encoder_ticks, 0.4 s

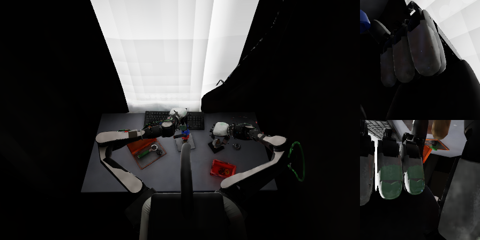R joints -51 -46 74 -57 47 -14, 396 -225 82, -42 31 -85, -60 -80 0, 49, tips 36 107 77, 40 35 87, 18 74 8, 34 71 -5, 48 69 -18. L joints 2 -71 42 66 61 -29, 419 -5 221, -6 -67 -74, 100 -5 -3, 30, tips 29 -96 89, 32 -44 96, 16 -73 20, 28 -76 2, 48 -71 -4. Camera -169 15 1170, 55 1 -83, 2 -100 0
1466,1523,2890,1399,2580,1890,49,36,107,77,40,35,87,18,74,8,34,71,-5,48,69,-18,2073,1236,2526,2801,2743,1714,30,29,-96,89,32,-44,96,16,-73,20,28,-76,2,48,-71,-4

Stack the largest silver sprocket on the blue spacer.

1439,1505,2903,1430,2594,1864,47,36,106,77,40,36,87,18,74,8,34,71,-5,48,69,-18,2086,1224,2513,2827,2782,1688,15,29,-97,89,32,-43,96,16,-73,20,28,-76,2,48,-71,-4
